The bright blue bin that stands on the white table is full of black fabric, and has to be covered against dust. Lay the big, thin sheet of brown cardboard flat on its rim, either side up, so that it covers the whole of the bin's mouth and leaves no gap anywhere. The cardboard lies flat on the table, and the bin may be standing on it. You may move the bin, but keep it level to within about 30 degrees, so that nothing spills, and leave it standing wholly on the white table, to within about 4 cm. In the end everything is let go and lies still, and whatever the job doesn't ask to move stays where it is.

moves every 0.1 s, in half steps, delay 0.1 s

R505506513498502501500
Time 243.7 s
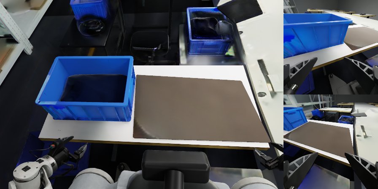C555 R613697316473557578595504530083e578675212 L412698326537557573591496458083e436673217

R510512528497504499500
R520524560493506499495
R526532581490508498495e555512550
R530538606488510499492e564516575
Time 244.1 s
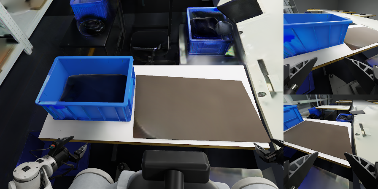C555 R617701326478561576597504525079e583677220 L412698326537557573591496458083e436673217

R534546618487514500495
R537546627487514500492
R537548627487512500495
R538546627486512498492
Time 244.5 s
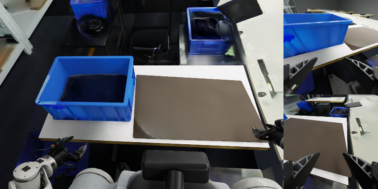C555 R625711350486569571599506514070e594680239 L412698326537557573591496458083e436673217

R538548627486514498495
R533548616488512499494
R527550601489512501500
R522546572493508499500
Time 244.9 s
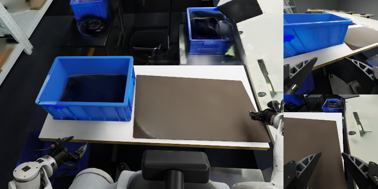C555 R633721373494575566600506503062e598679261 L412698326537557573591496458083e436673217

R512540550496504500500
R504534521
R499524507
R498514501
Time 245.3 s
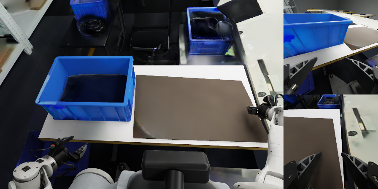C555 R635727379495576564600506501062e598677271 L412698326537557573591496458083e436673217

R498506501
hold
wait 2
R499508498
R499512498
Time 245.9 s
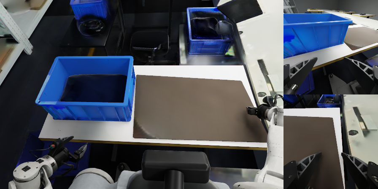C555 R635728379495576564600506502062e598678271 L412698326537557573591496458083e436673217

R499518498
R499520498
R497518499
R497514499
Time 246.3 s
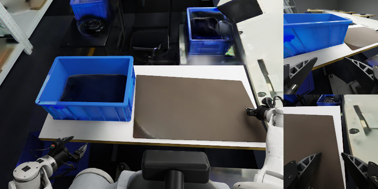C555 R635731379495576564600506502062e597678272 L412698326537557573591496458083e436673217

R497510499
R497508499499500503500
R489506497498500510500
R484504495497500515500
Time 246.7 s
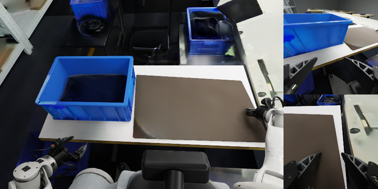C555 R634732380493576565600508502062e597678272 L412698326537557573591496458083e436673217

R480504488498502514500
R475504482498502510500
R468506474498500505500
R467506470
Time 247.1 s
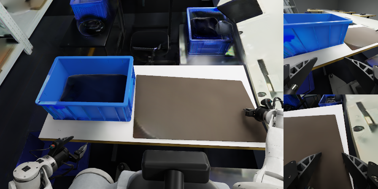C555 R630731377488575565599514501062e596679269 L412698326537557573591496458083e436673217

R470508459
R473508451
R481508438
R487508430
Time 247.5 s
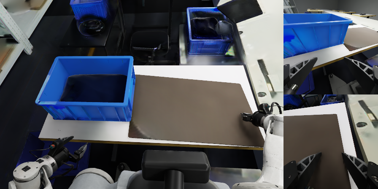C555 R625731369489575565599514501062e593682260 L412698326537557573591496458083e436673217

R486506426
R485506427
R486506438
R487506448
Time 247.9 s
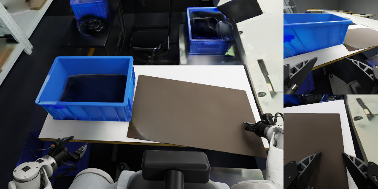C555 R625731355489576565599513501062e591684249 L412698326537557573591496458083e436673217

R498504470
R510504484
R514504493
R519504493
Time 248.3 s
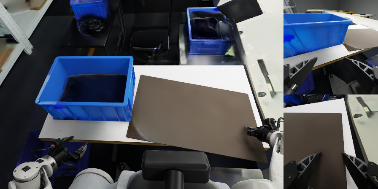C555 R626731352487575565599515502062e591683245 L412698326537557573591496458083e436673217

R513504495
R507504496
R503504496
R503504496
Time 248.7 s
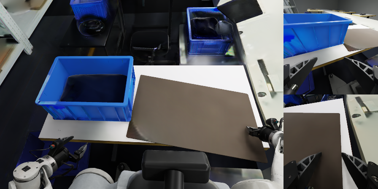C555 R628731351488576564599515501061e592683244 L412698326537557573591496458083e436673217

R503504496
R503504496
R503504496
R501502497
R501502497
R501502497
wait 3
R500494496501502497500
R502484490503502492500
R495468482510498481500
R493452477515494472500
R482458462520480465500
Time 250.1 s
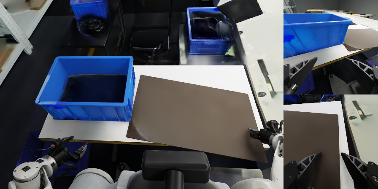C555 R628728347497574567600503502061e589682237 L412698326537557573591496458083e436673217

R475464452525466460500
R467480436525458460500
R463484433524454459500
R464490431524452459500
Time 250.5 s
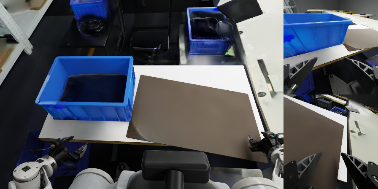C555 R622723336496562578592472527061e583678220 L412698326537557573591496458083e436673217

R465488432524452459500
R466490430524454459500
R463488433525452460500
R463490433525452460500
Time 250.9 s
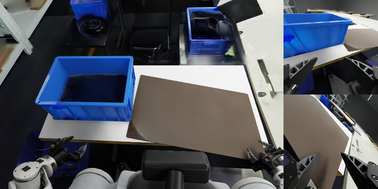C555 R615721322484550585564440548061e579670207 L412698326537557573591496458083e436673217

R467490432524454459500
R464498444527456461500
R465504458533458463500
R464520483540462468500
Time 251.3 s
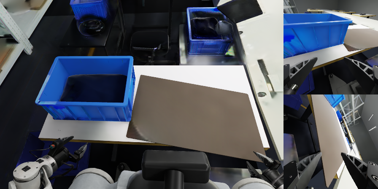C555 R608722309469541586525416549061e577667203 L412698326537557573591496458083e436673217

R464530500546464472500e573486514
R448542504551454472500e596490534
R436552502557448471500e606500558
R435544500554450474500e603502564
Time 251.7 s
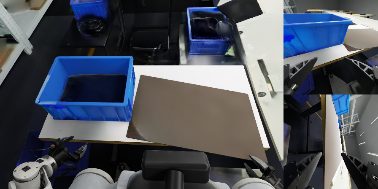C555 R606728312462526589504404529061e585667207 L412698326537557573591496458083e436673217

R432536495547452478500e590504566
R443524486531462486500e563502548
R465512489513476495500e532502526
R489502501502494499500
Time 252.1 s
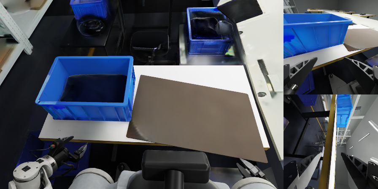C555 R599732310448515584492401513061e593667213 L412698326537557573591496458083e436673217

R497494508
R497492506
R497492506
R497492506
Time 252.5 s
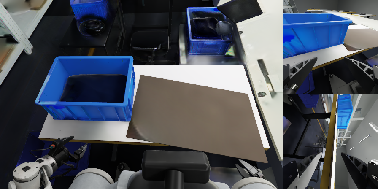C555 R598732310448515584492401513061e594668214 L412698326537557573591496458083e436673217

R498494505
R499498503
hold
hold
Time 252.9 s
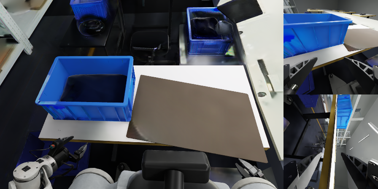C555 R598732311448515584492401512061e594668214 L412698326537557573591496458083e436673217

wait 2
R493500513505498504493
R485500523508498507493
R475502542514500509483
R468500552517500511487
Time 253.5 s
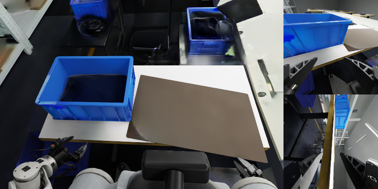C555 R596731315447508584496400506050e594671218 L412698326537557573591496458083e436673217

R467502553514500509480e501526542
R471502549507500505486e505516531
R479504529503498501471
R489502517502498499478
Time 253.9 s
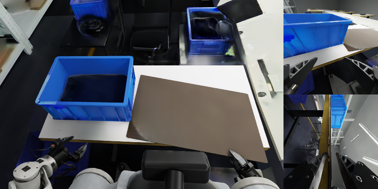C555 R590731325447499585501400499020e593675224 L412698326537557573591496458083e436673217

R496504505499500498480
R498500501500500500491
hold
hold
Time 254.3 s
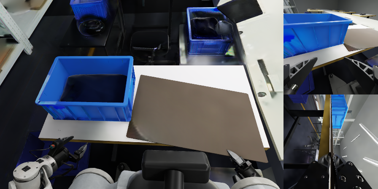C555 R590732325447500585500400500003e593675224 L412698326537557573591496458083e436673217

hold
R501492502
R501488502
R505466502
R509444504
R518414513502496499497e532458470
R522398520502494499497e547446473
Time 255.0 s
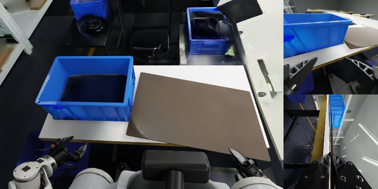C555 R591722326446500584501400500003e595671220 L412698326537557573591496458083e436673217

R521388523502490499497
R519388524499490498497
R524382526501492497497
R524380526504492498497e564422501
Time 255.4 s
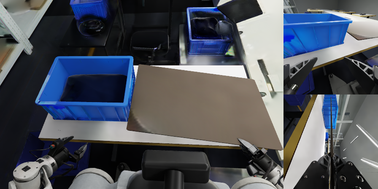C555 R596700331442500581501400501003e604660217 L412698326537557573591496458083e436673217

R524384526504492498497e572410508
R519392524498490496497
R515414519499492498497
R513428516e534444514
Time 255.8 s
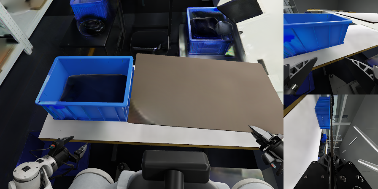C555 R601678336437499578501400500003e614648218 L412698326537557573591496458083e436673217

R506466508e525456510
R499490503
hold
hold
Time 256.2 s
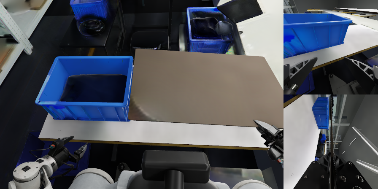C555 R602674337437499578501400500003e617643219 L412698326537557573591496458083e436673217

hold
R488498506
R475498513500498500497
R449498524e521478523
R435496536500496500497e525476532
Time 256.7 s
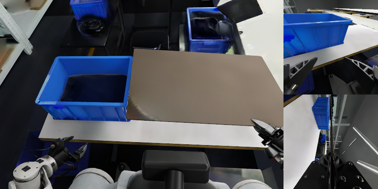C555 R598674340437499578500400499003e618641222 L412698326537557573591496458083e436673217

R405498542498492501497
R392498553500492500498
R383492556501490502497
R384494558501492502497
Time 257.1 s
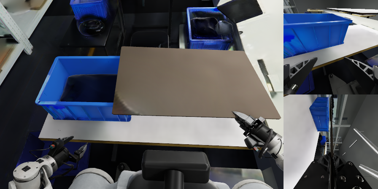C555 R578674351434500575501400500003e624638232 L412698326537557573591496458083e436673217

R381496557500492500497
R385496553500492500498e506528578
R427492533502494499497e491550530
R418484533504496503497
